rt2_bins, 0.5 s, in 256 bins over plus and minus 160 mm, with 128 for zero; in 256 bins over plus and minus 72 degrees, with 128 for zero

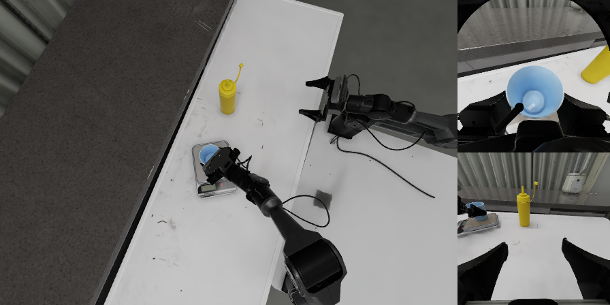R 179 -290 143, 96 5 -28, 8 -99 8, 100. L 414 16 87, 79 -27 -55, -33 -94 -1, 68. Camera 290 165 855, 9 -24 -97, -93 -36 0

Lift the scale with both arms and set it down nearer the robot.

0 155 129 167 88 127 139 125 125 128 128 128 129 128 25
